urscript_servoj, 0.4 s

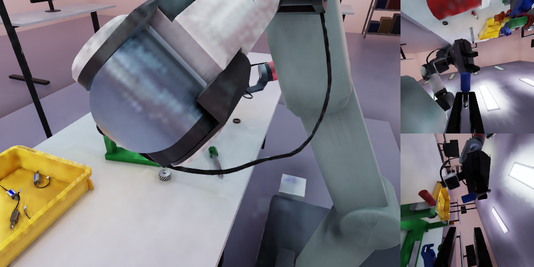R joints 1 -20 22 -105 -128 45 66, 244 13 222, 43 89 16, 4 -19 98, 28. L joints -19 77 -39 -121 163 39 43, 211 76 270, 4 -99 -13, 98 1 18, 8. Camera -87 676 538, 33 -77 -54, -92 -39 -1
servoj([0.0157, -0.3531, 0.3760, -1.8371, -2.2384, 0.7826, 1.1497]) # right
rq_move(100) # right
servoj([-0.3285, 1.3480, -0.6796, -2.1084, 2.8400, 0.6867, 0.7590]) # left
rq_move(213) # left

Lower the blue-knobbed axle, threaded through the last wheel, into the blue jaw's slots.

servoj([0.0136, -0.3226, 0.3122, -1.7591, -2.2320, 0.9633, 0.8692]) # right
rq_move(97) # right
servoj([-0.2236, 1.3060, -0.6698, -2.1009, 2.9379, 0.7502, 0.6611]) # left
rq_move(255) # left
